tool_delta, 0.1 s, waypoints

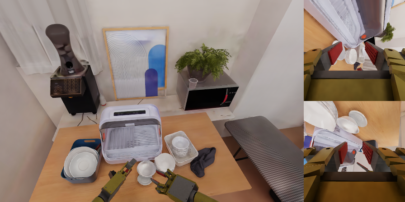R 24 738 289, -67 50 55, -59 9 -80, 38. L -99 712 331, 39 44 81, 41 -87 27, 57. Base. Camera 898, 0 66 76, 100 0 0

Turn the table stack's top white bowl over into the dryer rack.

R505502506497513485502 L500501499500500500501
